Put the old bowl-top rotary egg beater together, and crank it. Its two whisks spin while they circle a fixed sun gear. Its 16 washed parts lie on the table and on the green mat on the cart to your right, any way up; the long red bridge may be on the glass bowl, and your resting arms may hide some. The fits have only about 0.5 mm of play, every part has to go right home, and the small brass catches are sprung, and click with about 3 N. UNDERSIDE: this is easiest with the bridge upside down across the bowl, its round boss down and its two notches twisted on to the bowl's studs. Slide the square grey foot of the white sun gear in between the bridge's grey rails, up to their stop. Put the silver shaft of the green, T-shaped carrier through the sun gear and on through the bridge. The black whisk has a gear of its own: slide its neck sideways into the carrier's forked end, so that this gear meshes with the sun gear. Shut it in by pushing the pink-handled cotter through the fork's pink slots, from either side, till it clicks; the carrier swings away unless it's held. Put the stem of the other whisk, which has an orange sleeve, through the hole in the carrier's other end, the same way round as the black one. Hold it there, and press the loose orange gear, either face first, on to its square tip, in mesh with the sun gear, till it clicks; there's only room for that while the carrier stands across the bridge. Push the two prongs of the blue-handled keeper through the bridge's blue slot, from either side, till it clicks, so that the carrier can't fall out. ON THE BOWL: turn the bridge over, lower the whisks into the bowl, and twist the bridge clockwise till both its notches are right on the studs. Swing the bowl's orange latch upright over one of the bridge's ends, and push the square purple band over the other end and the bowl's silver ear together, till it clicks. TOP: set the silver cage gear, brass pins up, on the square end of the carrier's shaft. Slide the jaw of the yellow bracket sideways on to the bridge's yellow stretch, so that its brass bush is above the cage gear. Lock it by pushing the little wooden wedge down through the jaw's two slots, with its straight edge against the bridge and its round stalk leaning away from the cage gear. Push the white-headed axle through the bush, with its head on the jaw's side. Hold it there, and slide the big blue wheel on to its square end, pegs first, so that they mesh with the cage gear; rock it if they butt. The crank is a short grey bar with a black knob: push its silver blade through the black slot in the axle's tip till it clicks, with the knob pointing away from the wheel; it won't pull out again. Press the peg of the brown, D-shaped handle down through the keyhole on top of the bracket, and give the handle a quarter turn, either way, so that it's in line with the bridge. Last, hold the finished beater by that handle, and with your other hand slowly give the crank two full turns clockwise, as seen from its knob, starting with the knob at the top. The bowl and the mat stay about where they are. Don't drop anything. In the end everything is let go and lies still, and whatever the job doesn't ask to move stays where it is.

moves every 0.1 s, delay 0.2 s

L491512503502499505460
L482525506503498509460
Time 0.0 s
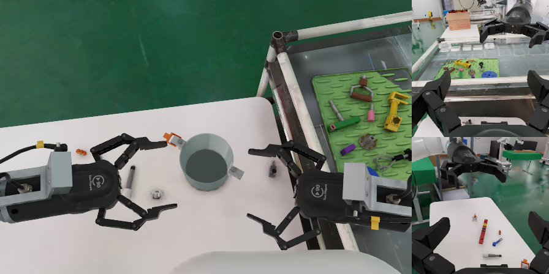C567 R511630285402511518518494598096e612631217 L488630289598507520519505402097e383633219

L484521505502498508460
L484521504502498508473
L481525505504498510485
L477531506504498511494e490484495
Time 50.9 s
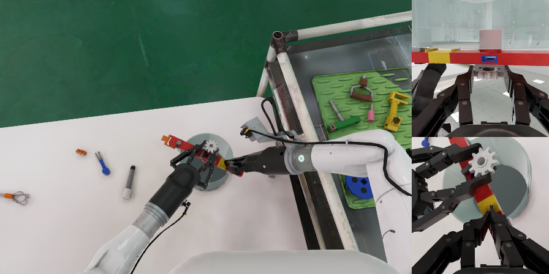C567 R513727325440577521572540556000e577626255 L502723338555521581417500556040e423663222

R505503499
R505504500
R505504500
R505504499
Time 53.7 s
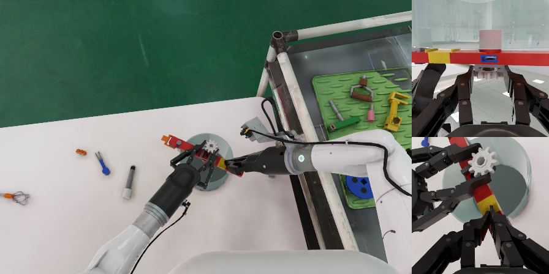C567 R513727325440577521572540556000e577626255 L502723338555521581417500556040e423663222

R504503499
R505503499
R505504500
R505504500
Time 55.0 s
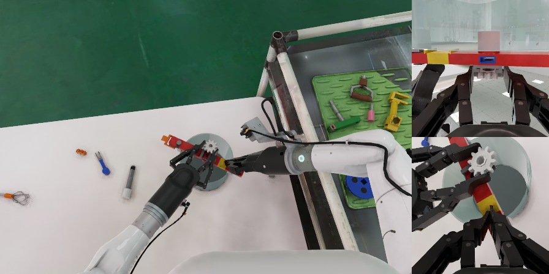C567 R513727325440577521572540556000e577626255 L502724338555521581417500556040e423663222

R505504499 L499500503
R504504499 L499500502
R504504499 L499500502
R504504499 L500499502
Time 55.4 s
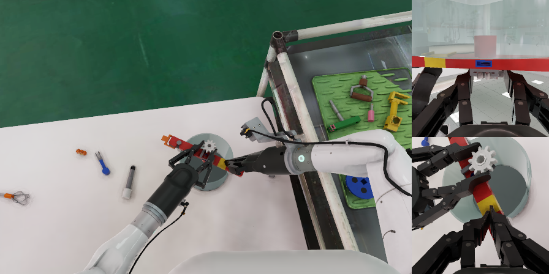C567 R513727325440577521572540556000e577626255 L501725338555522581417501556040e424663222

R504504499 L500499502
R504503499 L500499502
R505504499 L499500502
R505504499 L500499502
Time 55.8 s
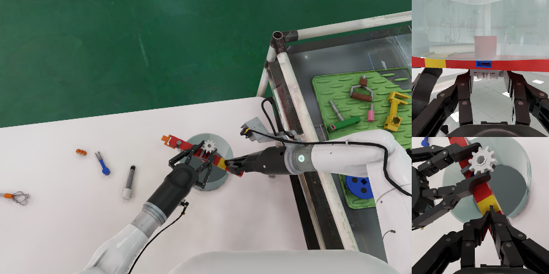C567 R513727325440577521572540556000e577626255 L501725338555521581417501556040e424663223

R504504499 L500499502
R504504499
R504504499
R504503499
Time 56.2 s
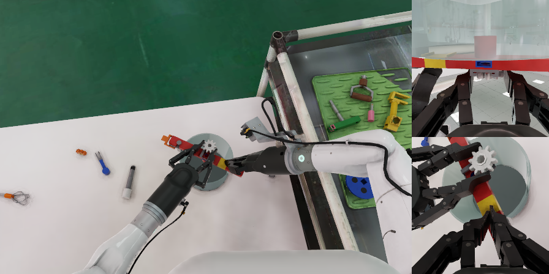C567 R513727325440577521572540556000e577626255 L501725338555521581417500557040e424663223

R504503499
R504504499 L501498500
R504504499 L502497499
R504503499 L501498499
R504503499 L501500498
R504504499 L501501497
R504504499 L501501497
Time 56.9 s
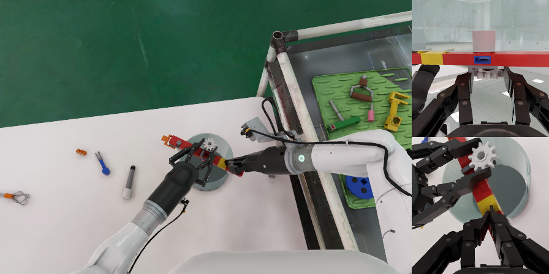C567 R513727325440577521572540556000e577626255 L501724339555521581417500556040e423663223

R504504499 L501501498
R504503499 L501502498
R504503499 L501502498
R504504499 L502500498
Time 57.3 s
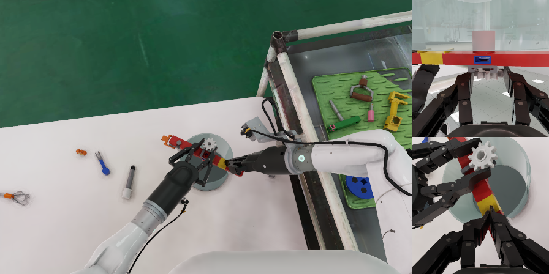C567 R513727325440577521572540556000e577626255 L501724339555521581417500556040e423663223

R504504499 L502500498
R504504499
R504503499
R504503499
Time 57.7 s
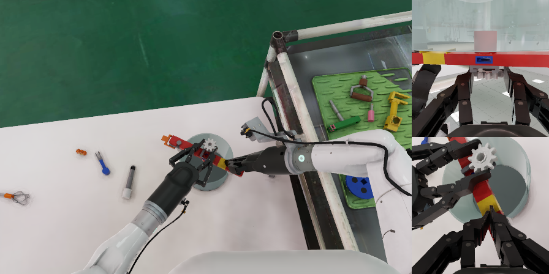C567 R513727325440577521572540556000e577626255 L501724339555521581417500556040e423663223

R504504499 L500501499500500501490
R504504499
R504504499 L498501500
R504503499 L497501500500500501490
R504503499
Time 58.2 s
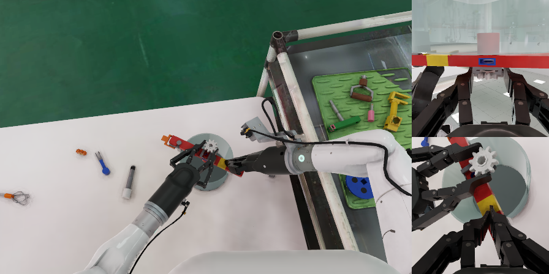C567 R513727325440577521572540556000e577626255 L502724338555522581418500557040e423663222

R504504499 L500500498
R504504499 L499500498
R504504499 L498501498
R504503499 L498501498
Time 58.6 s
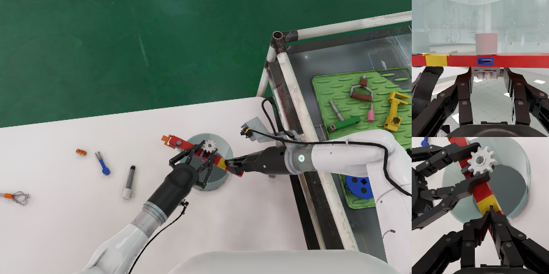C567 R513727325440577521572540556000e577626255 L501724338555522580418499557040e422663222

R504503499 L499501498
R504504499 L498501496
R504504499 L496501494
R504504499 L497501494
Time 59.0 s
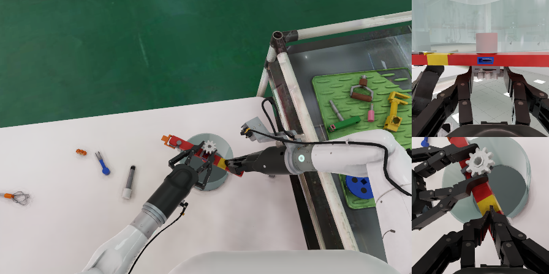C567 R513727325440577521572540556000e577626255 L501724337555522581418499557040e422663221

R504503499 L497501495
R504503499 L497501494
R504504499 L497501495
R504504499 L497501494
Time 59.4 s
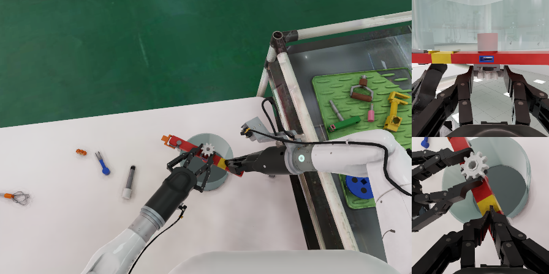C567 R513727325440577521572540556000e577626255 L500724335555522581418499557040e420663220

R504504499 L497501493
R504503499 L497501495
R504503499 L499501498
R504504499
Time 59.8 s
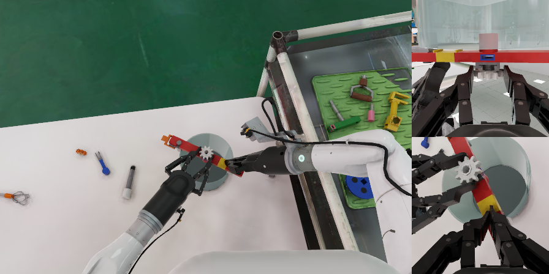C567 R513727325440577521572540556000e577626255 L499724333555522581418499557040e418663218

R504504499
R504504499
R504503499
R504503499
R504504499
R504504499
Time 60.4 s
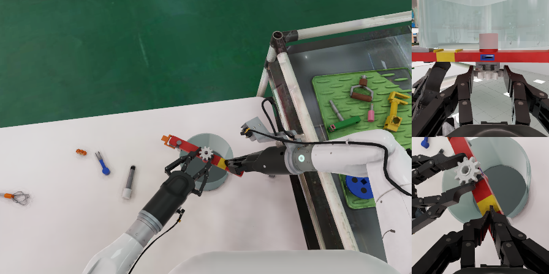C567 R513727325440577521572540556000e577626255 L499724333555522581418499557040e418663217

R504504499 L500501499500500500514
R504503499 L500501499500500500512
R504503499 L500500499500500500510
R504504499 L500498501
R504504499
R504504499
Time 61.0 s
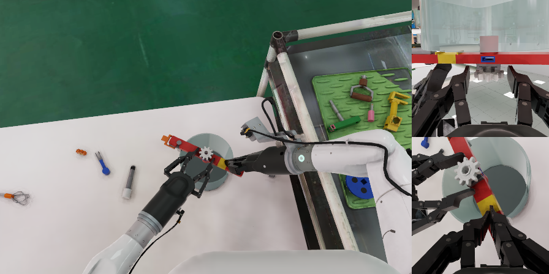C567 R513727325440577521572540556000e578626255 L499725332555522580418499557050e418663217

R504503499 L501498501
R504503499
R504504499
R504500499 L497498496
R504496499 L494497492
R504494499 L492499491
R503495502 L494502494
R501494504 L496501495
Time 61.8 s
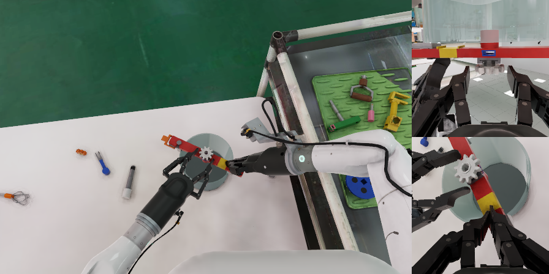C567 R514727324441578520573540556000e579625255 L498723330555521580418499557050e416663216

R500492503 L496501494
R499491502 L494502493
R500490504 L494501494
R500490505 L494501495
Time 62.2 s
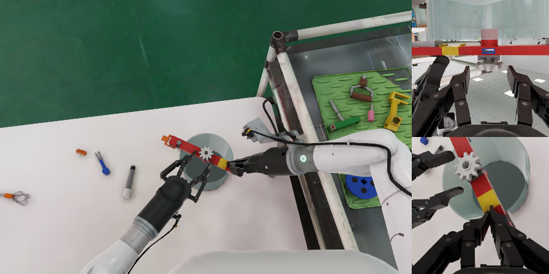C567 R514726324442579520573540556000e580624255 L496723328555522580418499557050e414663213

R499492504 L496501497
R498494503 L498502498
R498496503 L499502499
R498496504 L499503499
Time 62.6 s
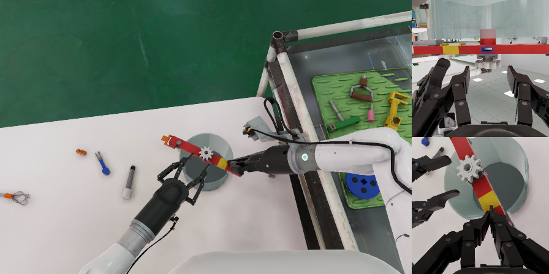C567 R515724324442579520573540556000e581624255 L495722327555522581418499557050e412663212

R498496504 L499502499
R498495504 L500502499
R498496503 L500502499
R498497502
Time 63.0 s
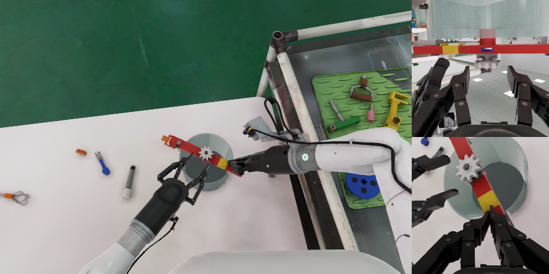C567 R515724324442579521573539556000e581623255 L495723327555522581418499557050e412663212

R498498501
R498499500
hold
hold
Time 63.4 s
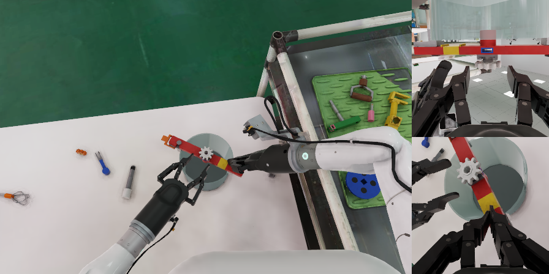C567 R514724325441578521573539556000e581623255 L495723327555522581418499557050e412663212

hold
hold
R510486497
R519473494
R527458498504502497520
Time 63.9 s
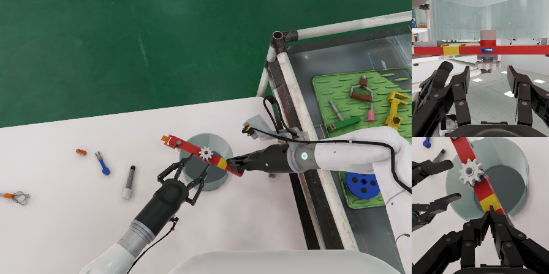C567 R514722324441578521573540556000e585621253 L495723327555522581418499557050e412663212

R528451499506505495520
R533449505507504495517
R542454510507505495505
R548461512506506496500
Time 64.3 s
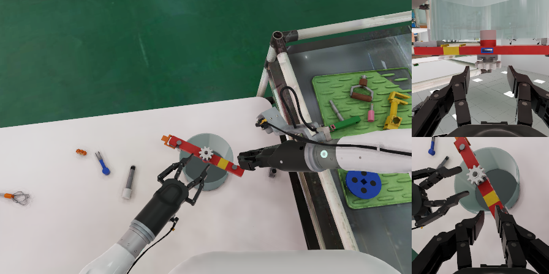C567 R522706324444579527576536554017e597613248 L495723327555522581418499557050e412663212

R549466512506505496500
R546475512505505496500
R537481511504504497500
R534486510503503497500
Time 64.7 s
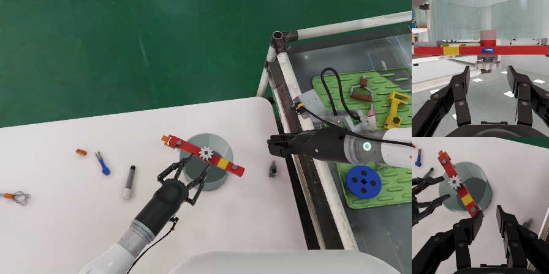C567 R539691329451579537582527551020e607604241 L495723327555522581418499557050e412663212

R523490507502502498500
R524492508502503499500
R529493509503503498500
R537492513504504498500
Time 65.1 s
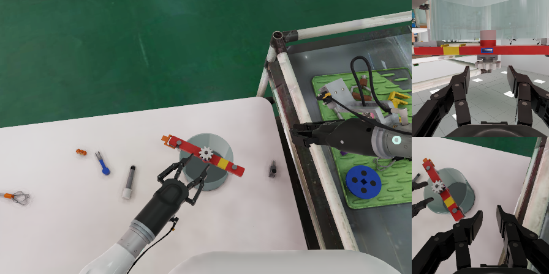C567 R551685333455578543584522549020e610601238 L495723327555522581418499557050e412663212

R524494509502502498500
R524498508502503499500
R527499511503503498500
R535501513503504498500
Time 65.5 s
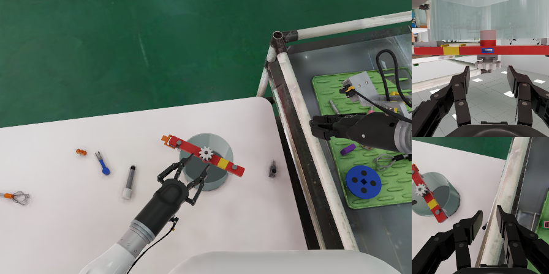C567 R562683338459578548587518546020e611601236 L495723327555522581418499557050e412663212

R524501509502503498500
R522505509502503499500
R527508512503503498500
R534511514503505497500
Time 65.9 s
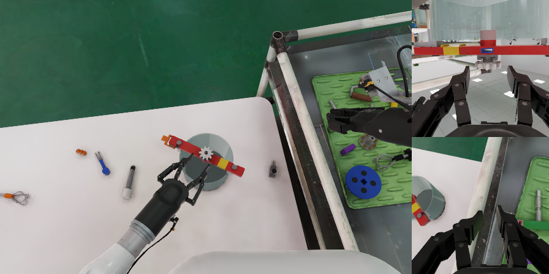C567 R574683343463576553589513544020e612602235 L495723327555522581418499557050e412663212

R520507509502503498500
R517513509503503498500
R520519513504503498500
R525525513504504498500
